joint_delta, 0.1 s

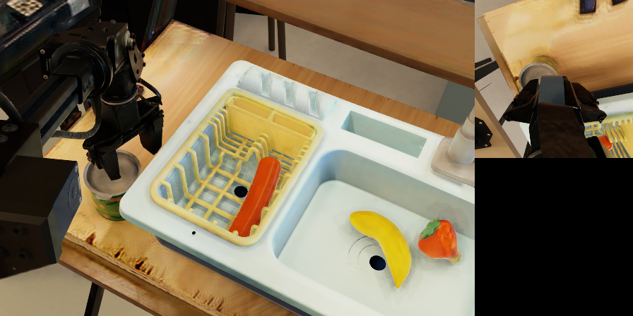R joints 24 15 5 0 70 -52, 318 139 73, -4 -1 -100, 97 -25 -4, 46. Camera 33 -166 597, 52 30 -80, 50 -87 0

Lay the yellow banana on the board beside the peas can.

R465453457498566475501
